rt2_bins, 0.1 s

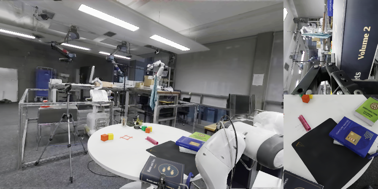R 507 323 21, 55 -83 0, -1 0 -100, 55. Camera 68 939 549, 73 -67 -7, -67 -74 8

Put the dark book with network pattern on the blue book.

0 128 128 128 128 128 128 92
